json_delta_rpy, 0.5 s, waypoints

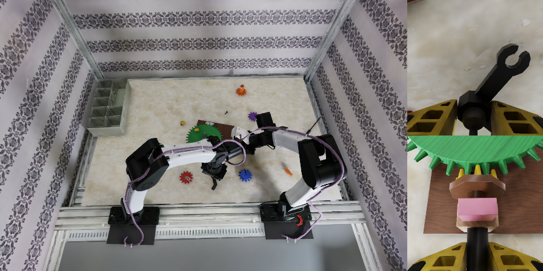R 284 -126 52, 15 69 -71, 97 -23 -2, 15. L 155 -20 44, 0 0 -100, -47 -88 1, 26. Camera -177 22 957, 50 0 -87, -2 -100 -1

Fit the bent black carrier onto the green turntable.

{"right": {"position": {"x": 0.1, "y": 0.9, "z": 2.0}, "rotation": {"roll": 0.4, "pitch": -0.1, "yaw": 0.2}, "grip": 0.04}, "left": {"position": {"x": 1.4, "y": -0.6, "z": 15.2}, "rotation": {"roll": -0.2, "pitch": 0.2, "yaw": 0.3}, "grip": 0.15}}
